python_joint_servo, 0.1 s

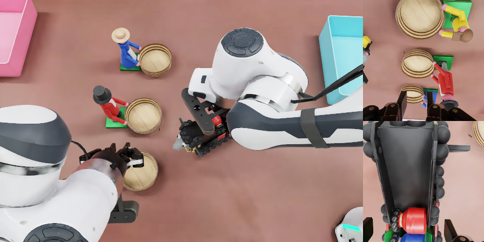R joints 24 9 32 -130 -3 136 -62, 283 -86 159, -3 1 -100, 85 53 -2, 88. L joints -77 -25 -7 -154 40 125 69, 168 165 263, 57 4 -82, -6 100 0, 26. Camera -4 -1 896, 36 3 -93, 3 -100 -2
right.servo_j([0.427, 0.149, 0.562, -2.266, -0.055, 2.377, -1.085])
right.gripper.move(0.088)
left.servo_j([-1.348, -0.440, -0.123, -2.692, 0.700, 2.176, 1.200])
left.gripper.move(0.026)

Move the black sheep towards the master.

right.servo_j([0.448, 0.188, 0.544, -2.282, -0.120, 2.436, -1.025])
right.gripper.move(0.087)
